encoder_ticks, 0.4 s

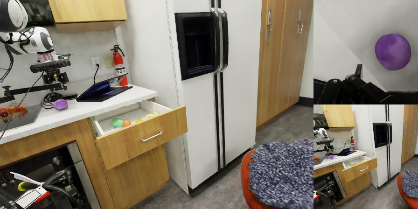R joints 44 40 23 -71 -15 108 28, 371 637 262, -3 2 -100, -63 77 4, 87. Camera 186 -446 389, 62 72 -32, 71 -69 -15
2551,2508,2306,1242,1882,3279,2367,87

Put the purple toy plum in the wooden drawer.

2580,2537,2301,1273,1854,3269,2350,87
